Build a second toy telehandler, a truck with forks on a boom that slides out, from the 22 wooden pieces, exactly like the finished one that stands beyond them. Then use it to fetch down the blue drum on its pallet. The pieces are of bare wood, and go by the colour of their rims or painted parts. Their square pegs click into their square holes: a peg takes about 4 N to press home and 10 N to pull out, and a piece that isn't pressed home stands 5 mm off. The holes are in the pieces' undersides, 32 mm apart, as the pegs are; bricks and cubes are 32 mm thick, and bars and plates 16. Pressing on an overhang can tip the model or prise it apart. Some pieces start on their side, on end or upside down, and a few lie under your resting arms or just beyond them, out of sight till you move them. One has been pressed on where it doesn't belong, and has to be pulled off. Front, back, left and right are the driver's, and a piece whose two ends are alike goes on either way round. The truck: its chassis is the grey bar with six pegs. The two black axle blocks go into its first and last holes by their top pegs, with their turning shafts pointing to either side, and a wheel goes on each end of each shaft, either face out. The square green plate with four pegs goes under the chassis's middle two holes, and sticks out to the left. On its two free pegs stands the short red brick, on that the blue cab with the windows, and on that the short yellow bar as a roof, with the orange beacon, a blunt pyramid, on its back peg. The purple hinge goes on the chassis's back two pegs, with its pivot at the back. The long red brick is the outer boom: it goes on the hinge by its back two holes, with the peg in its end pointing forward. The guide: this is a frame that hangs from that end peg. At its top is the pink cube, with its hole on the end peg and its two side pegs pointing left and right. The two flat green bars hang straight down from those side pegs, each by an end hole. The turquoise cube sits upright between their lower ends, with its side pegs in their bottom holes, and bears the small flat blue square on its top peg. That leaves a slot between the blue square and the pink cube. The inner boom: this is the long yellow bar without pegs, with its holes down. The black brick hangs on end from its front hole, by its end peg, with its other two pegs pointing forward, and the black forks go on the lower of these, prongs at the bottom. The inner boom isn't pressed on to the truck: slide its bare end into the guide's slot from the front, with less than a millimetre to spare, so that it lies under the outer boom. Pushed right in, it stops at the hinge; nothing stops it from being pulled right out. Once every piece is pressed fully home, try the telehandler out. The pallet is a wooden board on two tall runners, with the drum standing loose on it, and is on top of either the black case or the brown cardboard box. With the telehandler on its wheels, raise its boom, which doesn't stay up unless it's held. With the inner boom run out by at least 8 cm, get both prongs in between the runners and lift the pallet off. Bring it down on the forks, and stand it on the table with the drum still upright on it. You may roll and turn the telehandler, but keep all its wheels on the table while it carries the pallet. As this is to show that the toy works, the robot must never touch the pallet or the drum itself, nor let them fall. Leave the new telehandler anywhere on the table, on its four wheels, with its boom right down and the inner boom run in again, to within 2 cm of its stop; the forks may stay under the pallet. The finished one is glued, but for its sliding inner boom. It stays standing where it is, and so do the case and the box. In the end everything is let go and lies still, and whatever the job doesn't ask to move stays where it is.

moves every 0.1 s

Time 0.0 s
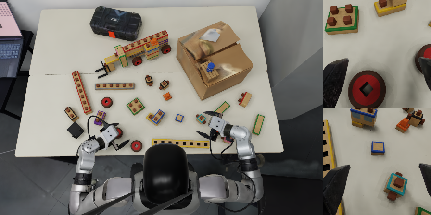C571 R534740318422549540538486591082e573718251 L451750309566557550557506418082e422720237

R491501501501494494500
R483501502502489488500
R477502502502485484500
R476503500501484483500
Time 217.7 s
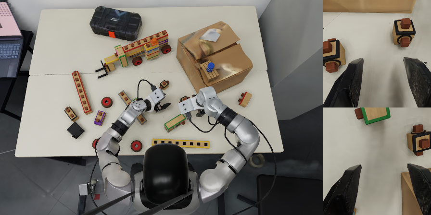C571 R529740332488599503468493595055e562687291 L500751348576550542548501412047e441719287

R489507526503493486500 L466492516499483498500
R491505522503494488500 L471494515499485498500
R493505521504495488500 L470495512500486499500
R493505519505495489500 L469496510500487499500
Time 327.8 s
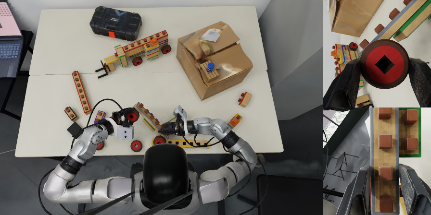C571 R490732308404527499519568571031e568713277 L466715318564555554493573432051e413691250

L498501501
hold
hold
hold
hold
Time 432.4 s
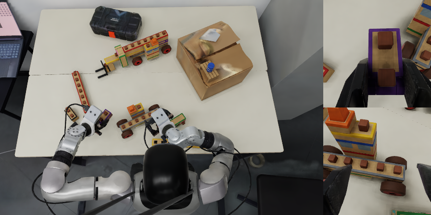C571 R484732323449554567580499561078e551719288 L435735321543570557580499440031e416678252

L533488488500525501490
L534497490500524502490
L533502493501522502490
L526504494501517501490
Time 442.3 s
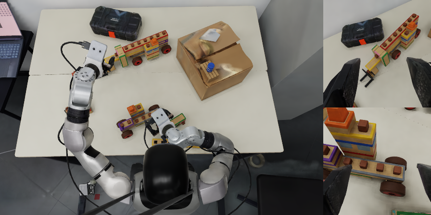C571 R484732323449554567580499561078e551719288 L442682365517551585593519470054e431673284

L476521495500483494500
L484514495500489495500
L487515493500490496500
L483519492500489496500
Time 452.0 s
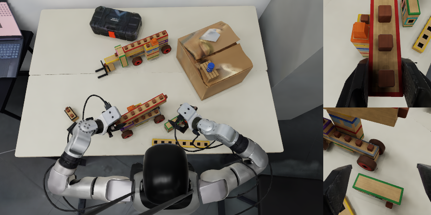C571 R506727324435557551562500578078e574703275 L456722314561570537551501414031e413696255

L501516502499503501490
L501512502500503500490
L500510502
L500508502500502500490
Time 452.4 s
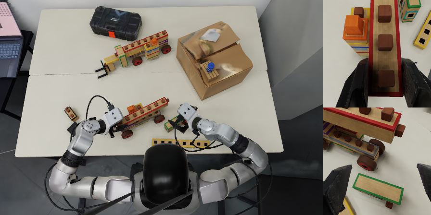C571 R506727324435557551562500578078e574703275 L457728314562571534547501412031e413698255

L500508501
L500507502
L501506502500502499490
L501504501
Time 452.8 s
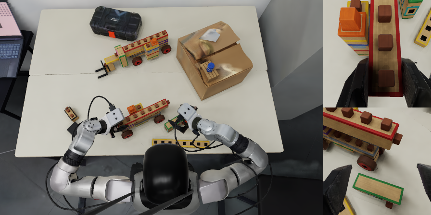C571 R506727324435557551562500578078e574703275 L457731315562572532545500411031e413698256

hold
hold
hold
hold
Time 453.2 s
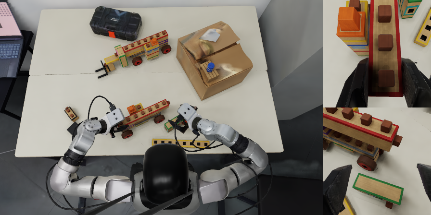C571 R506727324435557551562500578078e574703275 L457731315563571531545500410031e413699256

hold
hold
hold
L498501502
L496503503
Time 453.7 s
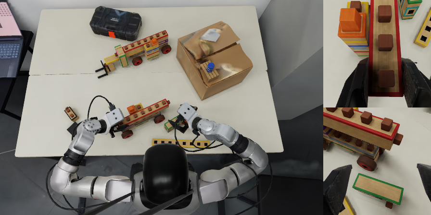C571 R506727324435557551562500578078e574703275 L457731315563571532545500411031e413699256

L495504503
L497505501
L499505500
L500505500
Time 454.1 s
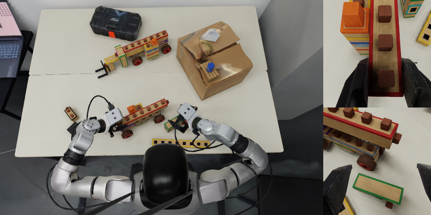C571 R506727324435557551562500578078e574703275 L456732316563571532545500410031e413700256

L500503500
hold
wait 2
L499501500
L499502500500500499490
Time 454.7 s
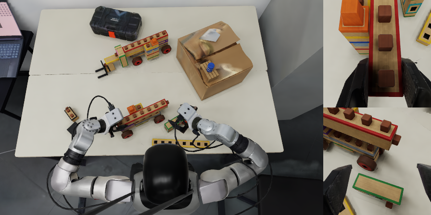C571 R506727324435557551562500578078e574703275 L456733316563571531545500410031e413700256

L499503500
L500503500
L500503500
L500506500
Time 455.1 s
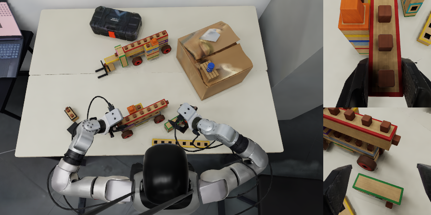C571 R506727324435557551562500578078e574703275 L456734316564570532545500410031e413701255

L500505500
L500503499
hold
hold
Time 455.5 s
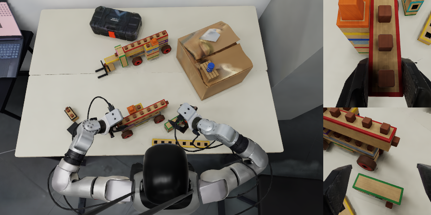C571 R506727324435557551562500578078e574703275 L456735316564570532545499411031e413701255

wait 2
L498507499498499501490
L497513497497499502490
L497513497497499502490
L495515495495498503490
L493518493493497503490
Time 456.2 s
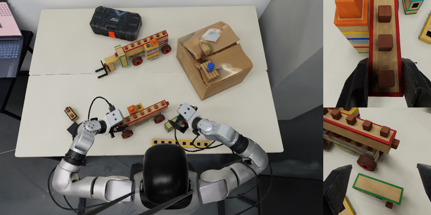C571 R506727324435557551562500578078e574703275 L456736316564570531544500410031e413701255

L494516494493497503490
L495512494494498502490
L495512494494498502490
L495512494495498502490
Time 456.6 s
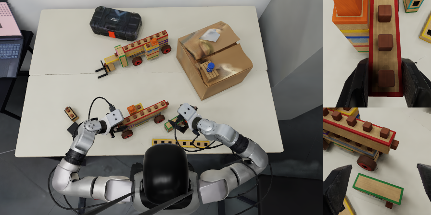C571 R506727324435557551562500578078e574703275 L456737316563571531544500410031e413701256

L495512494495497502490
L498506497498499500490
L501499500500500499490
hold
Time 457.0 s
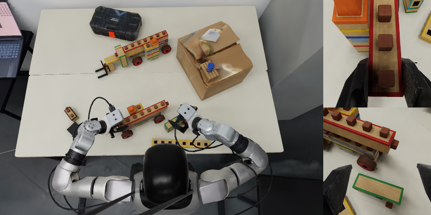C571 R507727324435557551562500578078e574703275 L456737316564571531544500410031e413702255

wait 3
R502503500500492497500
R503505500500485494500
R507508502500480491500
R508510501500479490500
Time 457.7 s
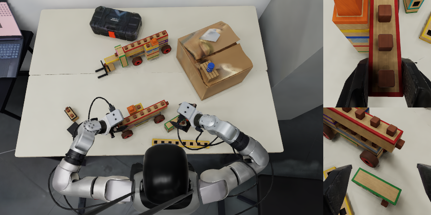C571 R507728324430561539546497589078e573701276 L456737316564571531544500410031e413702255

R509510502500479490500
R508509501500479490500
R508509501500479490478
R509509501499479490478
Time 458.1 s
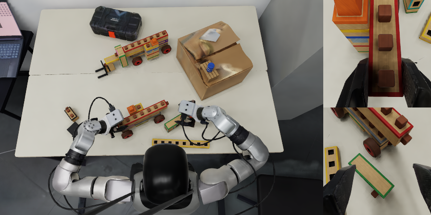C571 R509730324430568520521493598063e572698280 L456737316564571531544500410031e413702255

R509509501499479490488
R509509501499479490500
R508510501500478490500
R508510501500478491500
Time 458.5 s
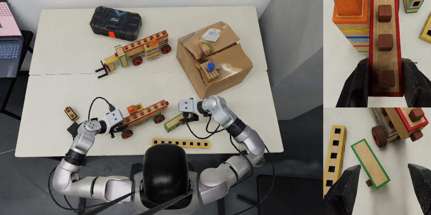C571 R511732325435576502494493600056e569697284 L456737316564571531544500410031e413702255

R508511501500478491500
R508511500500479491500
R507512500500479491500
R506511500500481491500
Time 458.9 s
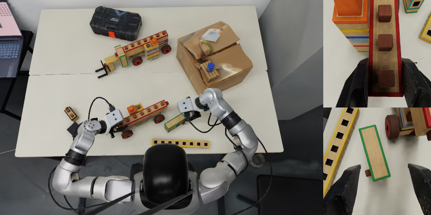C571 R513736325444582485468495595056e564697289 L456737316564571531544500410031e413702255

R504509500500486493500
R504508500500488494500
R502508500500488495500
R502507500501488495500
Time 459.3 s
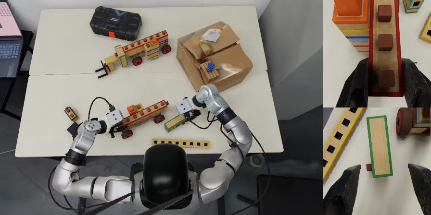C571 R514739324453585477454498589056e560698292 L456737316564571531544500410031e413702255

R502506500501489496500e492492507
R501503500501493497500e495491505
R499501499499497500500
R498501498
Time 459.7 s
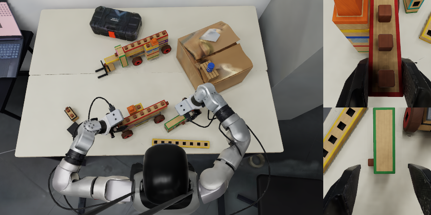C571 R515741324459587474447500585056e559696294 L456737316564571531544500410031e413702255

R497499499
R497498499
R497498499
R498499499
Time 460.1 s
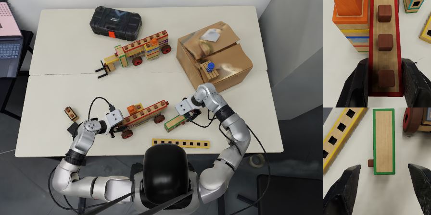C571 R515741324458587474447500585056e558696294 L456737316564571531544500410031e413702255

R498499500
hold
hold
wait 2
R496506498
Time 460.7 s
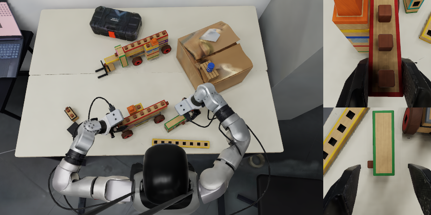C571 R514741324458587474447500585056e558696294 L456737316564571531544500410031e413702255

R493513496
R492517495
R493519495
R496516496
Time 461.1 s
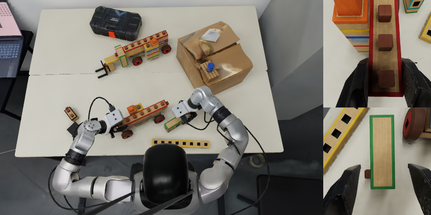C571 R511745323456586473447499585056e557698294 L456737316564571531544500410031e413702255

R497514496e499499501
R499510497e500496501
R498508496
R499505497500500500460
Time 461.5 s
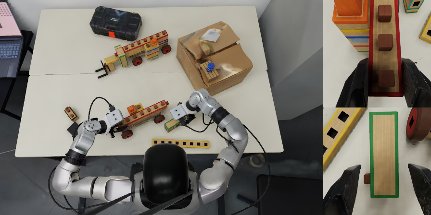C571 R510749322458587474447499585049e557698294 L456737316564571531544500410031e413702255

R500502499500500500460
R500501499500500500460
R501501500500500500469
R501501500500500500469
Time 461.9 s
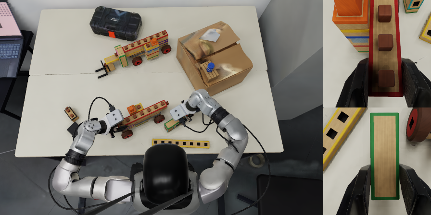C571 R510749322457587474447499584031e557698294 L456737316564571531544500410031e413702255

R501501500500500500469
R502491500
R503481501
R507474504505498496490
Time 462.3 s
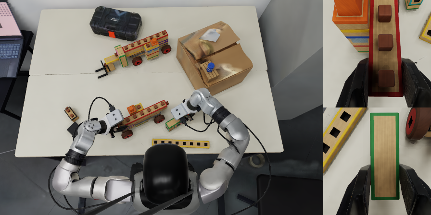C571 R511746322458587475447499585031e558696294 L456737316564571531544500410031e413702255

R509474507511495494490
R513481509516492491490
R515489510518490489490
R515492512519490489490
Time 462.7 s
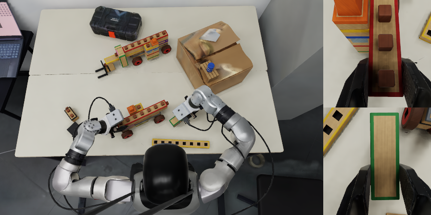C571 R515739325468594487439490579031e561690293 L456737316564571531544500410031e413702255

R514493513519489490490e505484495
R513494514519489491490e505486495
R513495513518489491490
R512497513518488491490
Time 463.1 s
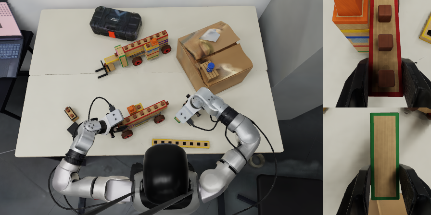C571 R519737329479598505429481568031e563686291 L456737316564571531544500410031e413702255

R510495515519487492490
R507494515520487492490
R506494515520487492490
R505494514520487493490
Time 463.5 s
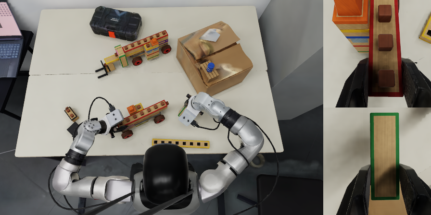C571 R522735333484596523418474551031e564684289 L456737316564571531544500410031e413702255

R504495514519487493490
R502495514519486493490
R500496513519486493490
R500496512519486494490
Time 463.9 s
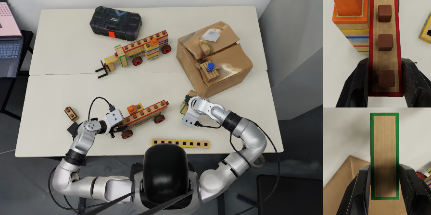C571 R522734337485590541409471531031e566684287 L456737316564571531544500410031e413702255

R499497510519486494490
R497497509519485494490
R495498508519485494490
R493498508519485494490
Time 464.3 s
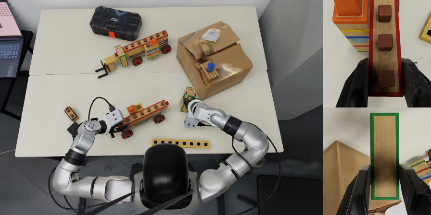C571 R520734339482581555404473509031e568684286 L456737316564571531544500410031e413702255

R492498507519485494490
R491498505519485494490
R490499503519485494490
R489500502519485494490
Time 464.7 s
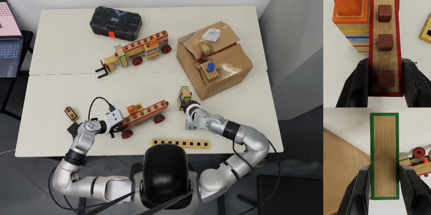C571 R517735339476571566403479486031e569686285 L456737316564571531544500410031e413702255

R487501501519485494490
R485502499519485494490
R484503497518485495490
R488500498513489497490
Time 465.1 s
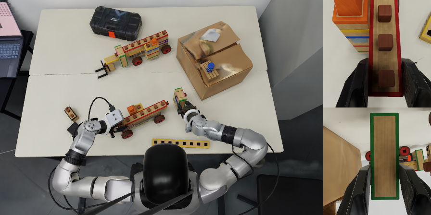C571 R513737338468560574406490468031e569690285 L456737316564571531544500410031e413702255

R490500498510492498490
R491502498508493498490
R492504497508494498490
R493503498508494498490e500511499
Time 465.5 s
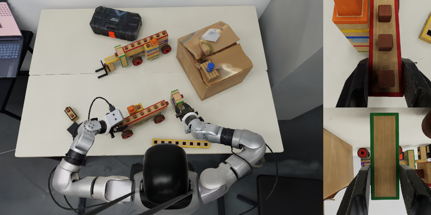C571 R511740336464555575408495460031e569692285 L456737316564571531544500410031e413702255

R494502499507495498490
R494501500507495498490
R494498501507496499490
R496499501505497500490
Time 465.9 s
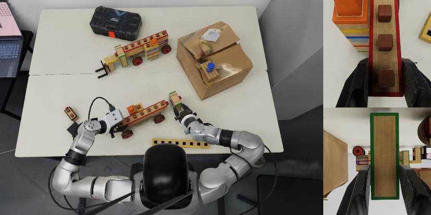C571 R509741336462553576410498456031e568695285 L456737316564571531544500410031e413702255

R498498501504498500490
R498498501
R498498500
R498498500
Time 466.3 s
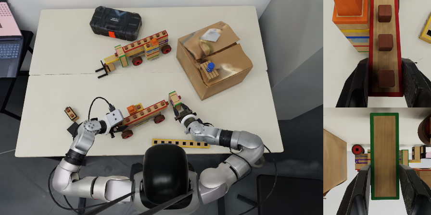C571 R509741336461551577411500455031e568695285 L456737316564571531544500410031e413702255

R499498500
hold
hold
hold
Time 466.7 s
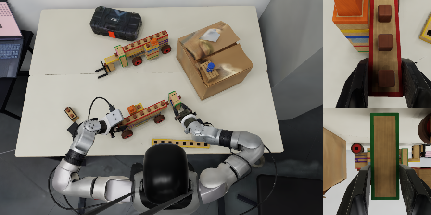C571 R509741336461550577411500455031e568696285 L456737316564571531544500410031e413702255

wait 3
R497501498
R494501496
R494502495499500500490
R494501496
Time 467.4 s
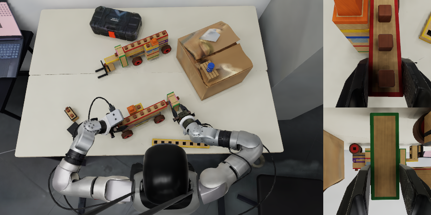C571 R507741335460550577411500454031e568696286 L456737316564571531544500410031e413702255

R495501497
R495501497
R497501498
R496501498
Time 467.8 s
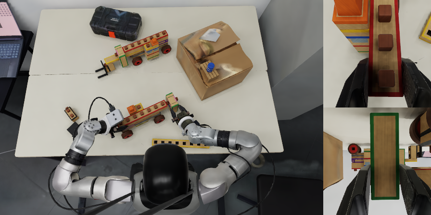C571 R506741334460550577411499455031e567697286 L456737316564571531544500410031e413702255

R494500497
R495500497
R497500499
hold
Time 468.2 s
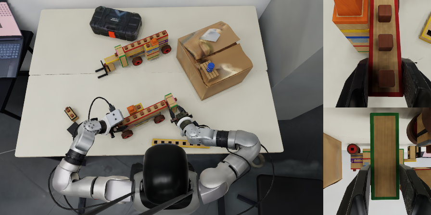C571 R505741333460550577411499455031e567697287 L456737316564571531544500410031e413702255

hold
hold
hold
hold
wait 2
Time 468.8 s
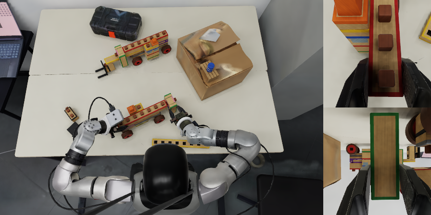C571 R504741333460550577411500454031e566697287 L456737316564571531544500410031e413702255

R492499495500498501490 L503498500501501499490
R483499490500495502490 L506496500502502498490
R478498488499492503490 L509494500502503497490
R475498486499489505490 L510492501503503496490
